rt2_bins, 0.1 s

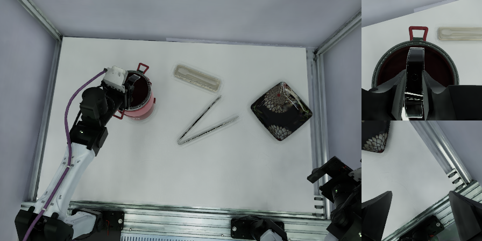R 200 -449 256, 51 -37 -78, -58 -81 1, 89. L 472 193 226, 86 -32 -41, -35 -94 0, 24. Camera 197 -1 1009, 21 1 -98, 6 -100 0

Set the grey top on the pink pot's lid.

0 130 130 127 128 128 132 0 128 128 128 128 129 129 125
